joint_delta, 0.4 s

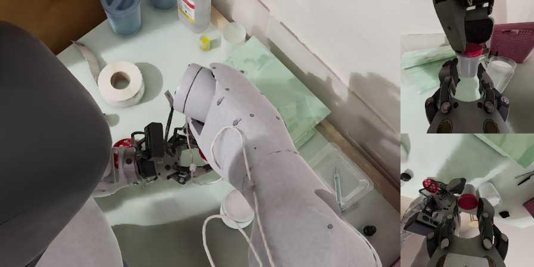R joints 32 -89 -40 -92 59 38 44, 357 8 179, 0 -1 -100, 44 -90 1, 45. L joints 101 -85 -66 -85 98 -8 37, 357 7 125, 81 -56 17, -57 -82 0, 41. Camera 165 -180 1105, 20 23 -95, 76 -65 0

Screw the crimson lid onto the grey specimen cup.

R497501504502499500501490 L499501502498502502498521
